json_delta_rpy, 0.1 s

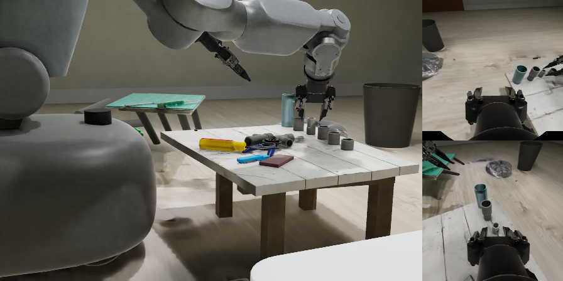R 628 25 262, 24 67 -70, 94 -34 0, 43. L 546 302 347, 69 -12 -71, -17 -99 0, 65. Camera 46 -1171 459, 25 95 -19, 97 -26 0

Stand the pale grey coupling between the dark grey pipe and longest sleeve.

{"right": {"position": {"x": -4.6, "y": -13.3, "z": 22.9}, "grip": 0.45}, "left": {"grip": 0.69}}
